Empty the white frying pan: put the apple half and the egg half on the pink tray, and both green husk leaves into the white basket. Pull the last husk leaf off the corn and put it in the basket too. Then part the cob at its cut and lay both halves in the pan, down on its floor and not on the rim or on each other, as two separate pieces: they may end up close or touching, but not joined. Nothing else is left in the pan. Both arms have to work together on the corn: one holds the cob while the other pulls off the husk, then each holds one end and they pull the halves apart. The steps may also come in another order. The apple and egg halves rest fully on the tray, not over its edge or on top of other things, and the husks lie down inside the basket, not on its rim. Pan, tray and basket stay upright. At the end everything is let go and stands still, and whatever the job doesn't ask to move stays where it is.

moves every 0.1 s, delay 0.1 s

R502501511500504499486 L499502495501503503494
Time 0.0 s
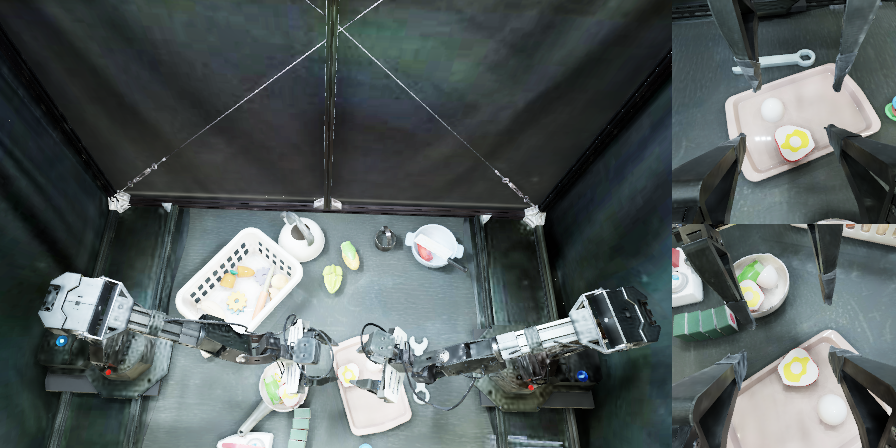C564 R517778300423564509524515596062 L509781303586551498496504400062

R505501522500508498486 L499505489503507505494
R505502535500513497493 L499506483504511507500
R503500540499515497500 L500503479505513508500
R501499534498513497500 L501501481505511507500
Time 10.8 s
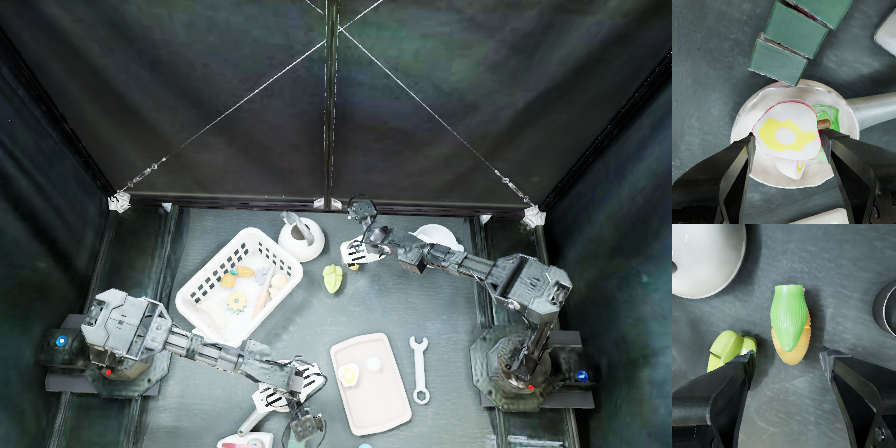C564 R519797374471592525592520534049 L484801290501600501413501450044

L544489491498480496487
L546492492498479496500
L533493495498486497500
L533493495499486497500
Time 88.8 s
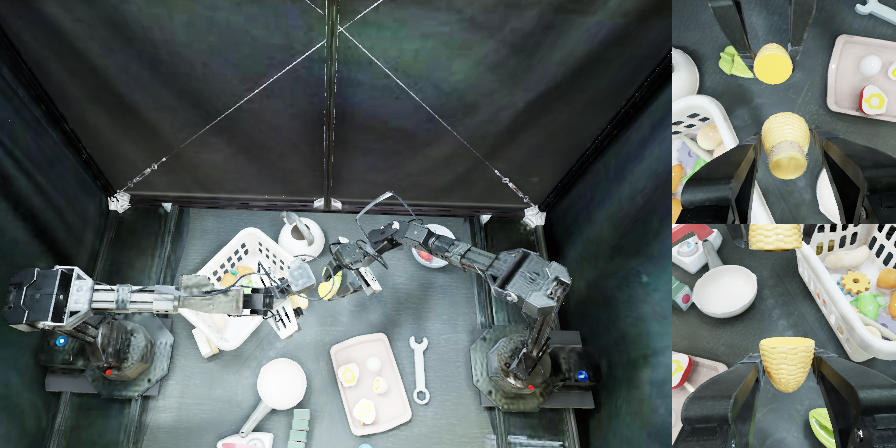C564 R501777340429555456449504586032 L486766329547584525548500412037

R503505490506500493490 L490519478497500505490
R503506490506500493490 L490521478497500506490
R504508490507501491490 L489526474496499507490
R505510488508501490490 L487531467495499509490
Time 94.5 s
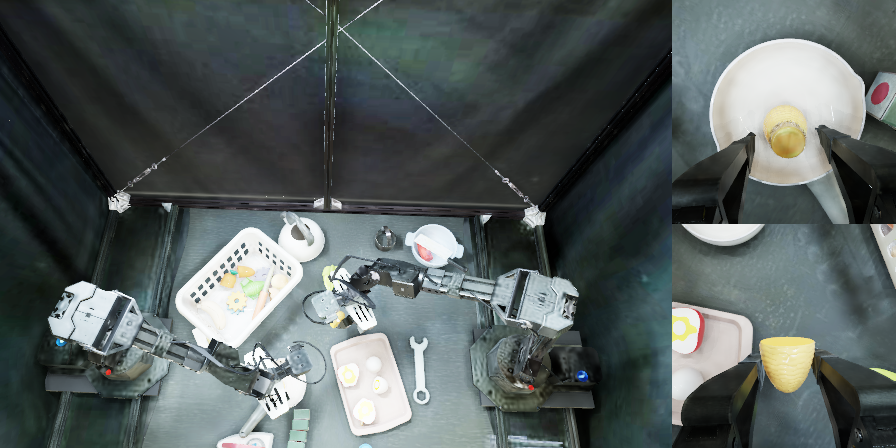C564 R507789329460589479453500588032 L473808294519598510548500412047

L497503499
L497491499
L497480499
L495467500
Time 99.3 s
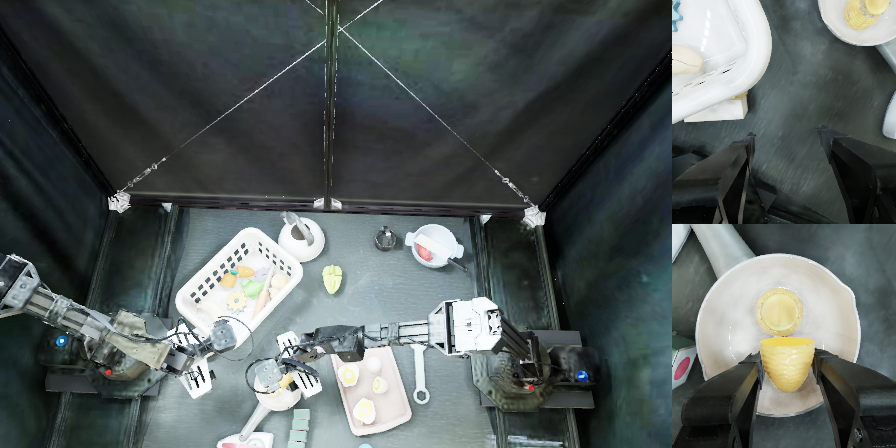C564 R477809297459589479453499588032 L435787302518598510549500413047

R501502500
R501502500
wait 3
R501500500500500500514
R501500500500500500513
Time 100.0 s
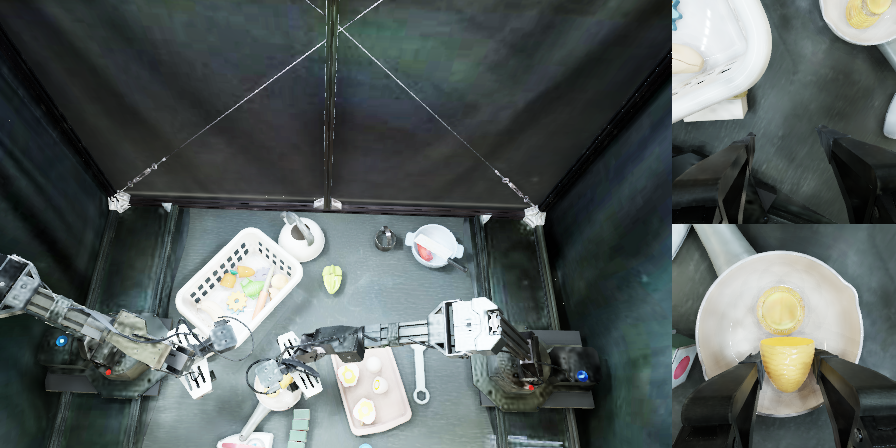C564 R477809297459589479453499588034 L435787301518598510549500413047

R501501500500499500510
hold
hold
hold
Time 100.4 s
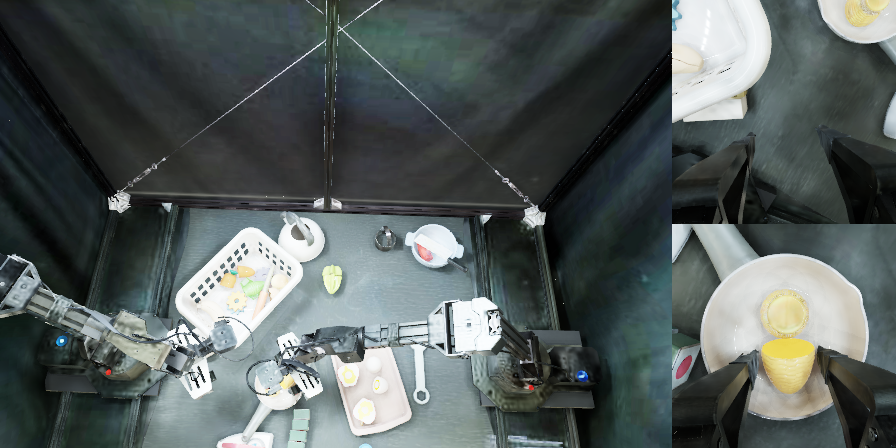C564 R477809296459589479452499588044 L435787301518598510549500413047

hold
R501488502
R501475502
R507458501
R509444502
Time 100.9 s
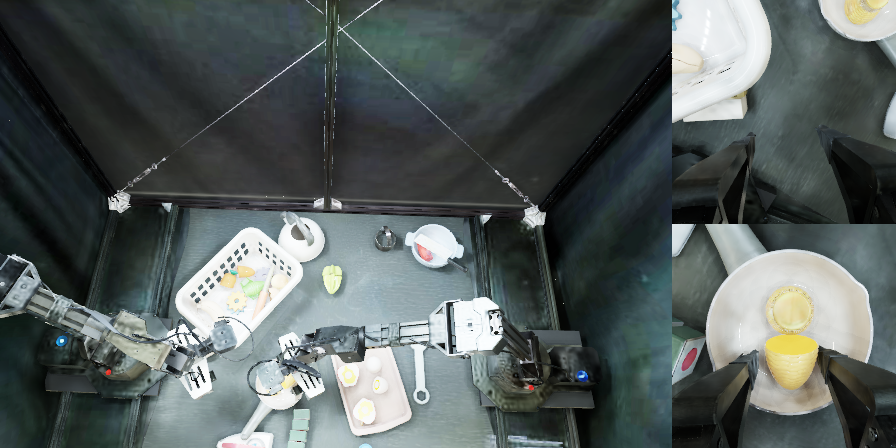C564 R479807296462590478452501588044 L435787301518598510549500413047

R519446503500501503500
R529457505
R526470506
R519477505
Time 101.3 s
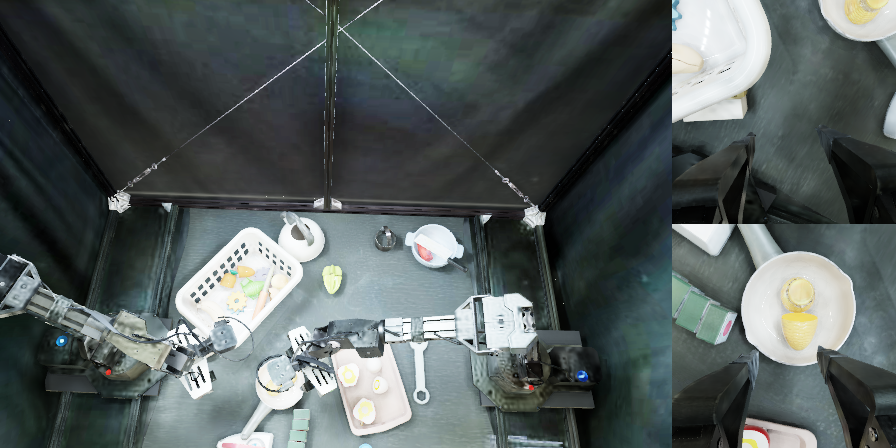C564 R487792296460589478452500588044 L435787301518598510549500413047

R510486504
R504491503
R501493503
R500494503
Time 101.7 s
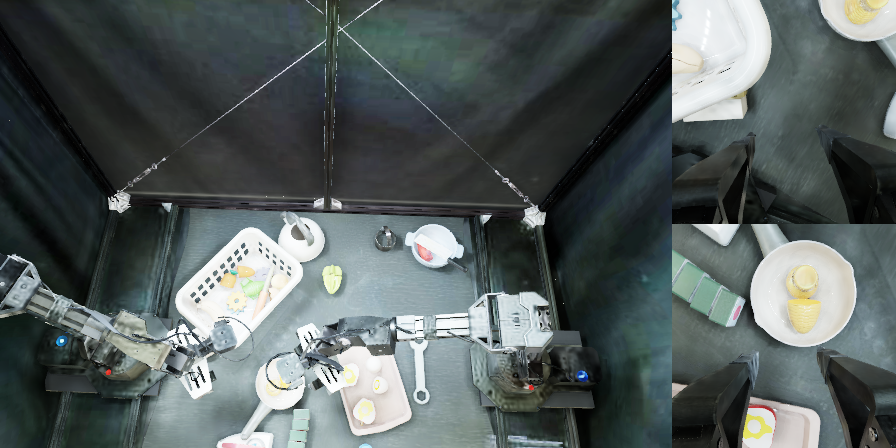C564 R490790296461589478452500588044 L435787301518598510549500413047

R499493503
R499493503
R499493503
R499493503
R499494502
R500496501
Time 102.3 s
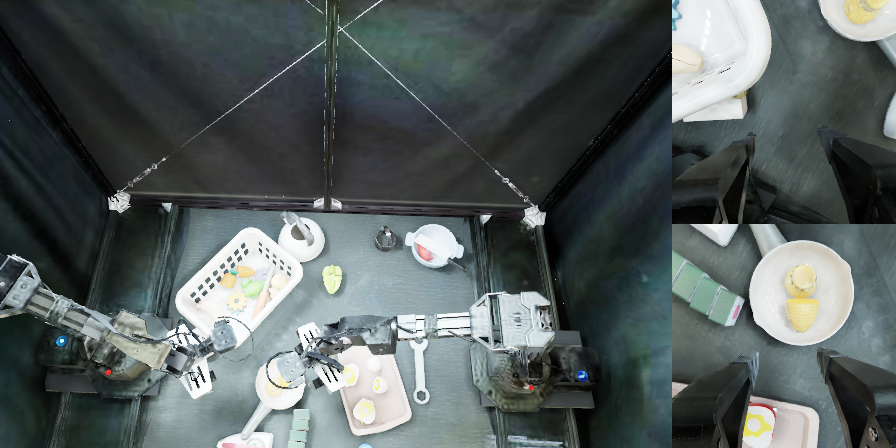C564 R490789297460589479452500588044 L435787301518598510549500413047

hold
hold
hold
hold
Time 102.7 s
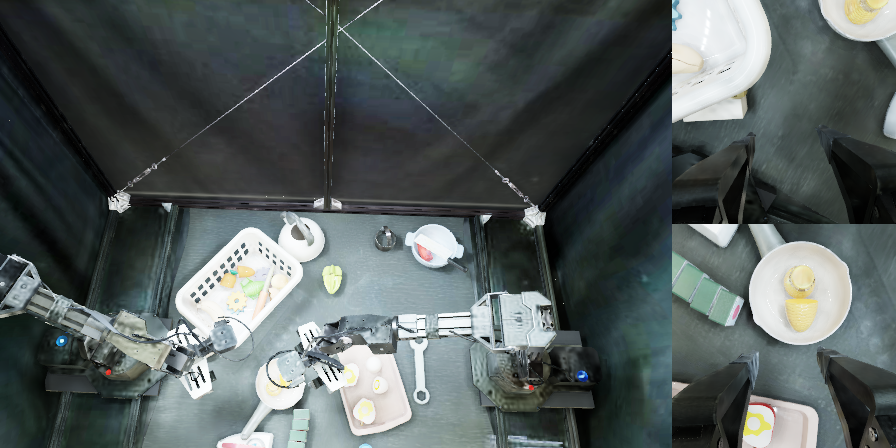C564 R490788297460589479452499588044 L435787301518598510549500413047

hold
hold
hold
hold
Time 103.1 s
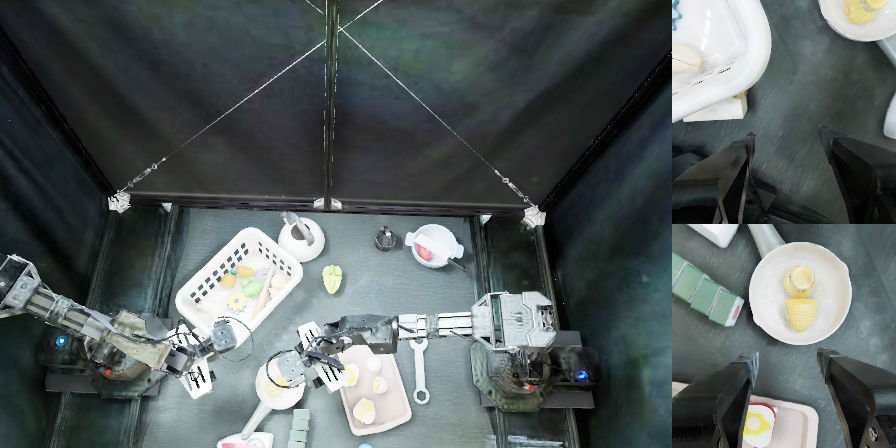C564 R490788297460589479453499588044 L435787301518598510549500413047

hold
hold
hold
hold
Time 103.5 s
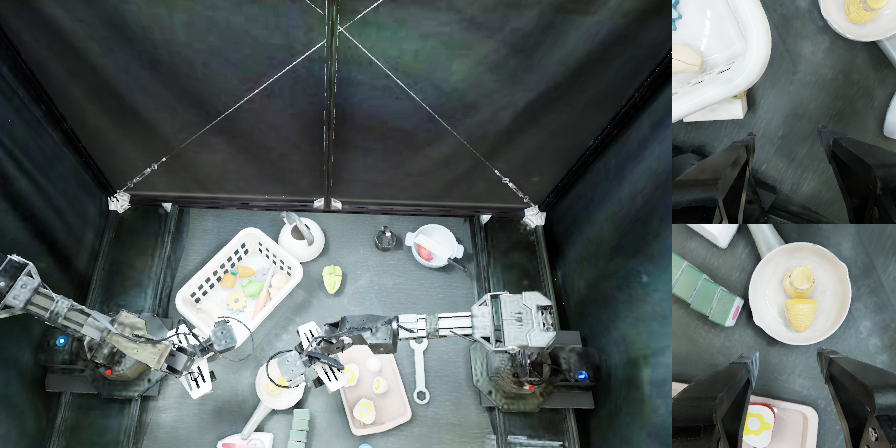C564 R490788297459589479453499588044 L435787301518598510549500413047

hold
hold
hold
hold
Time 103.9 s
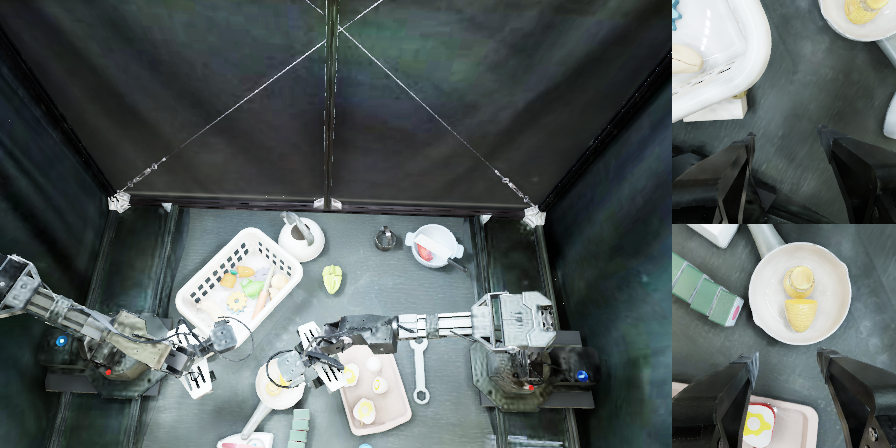C564 R490788297459589479453499588044 L435787301518598510549500413047

done
